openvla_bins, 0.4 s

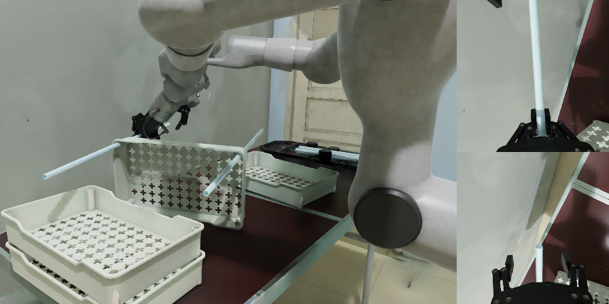R -185 -104 1156, -49 80 34, 83 55 -11, 70. L -250 -38 1022, -58 45 68, 61 79 0, 10. Camera 411, 0 -96 -26

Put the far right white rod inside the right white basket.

120 145 131 133 135 128 253 128 128 128 128 128 128 0
